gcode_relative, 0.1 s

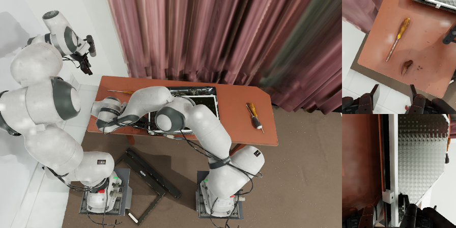R 334 87 32, -2 -83 -55, 3 -55 83, 40. L 548 417 289, 4 -10 -99, -94 -33 0, 54. Camera -180 -41 1171, 47 0 -88, 3 -100 2

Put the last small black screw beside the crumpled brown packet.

T1 G91 G1 X0.1 Y0.3 Z-1.0 A-0.2 B-0.1 C0.0 S2.8
T2 G91 G1 X-1.2 Y1.6 Z1.0 A-0.2 B-0.4 C0.0 S53.9
